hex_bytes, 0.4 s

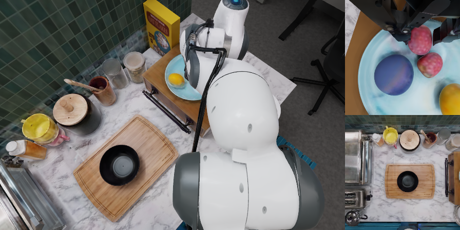R 159 762 461, -1 100 1, -48 1 -88, 45. Camera 943, 0 93 35, 100 0 0

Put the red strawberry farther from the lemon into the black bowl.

657C2E71C7F78027CAEF6
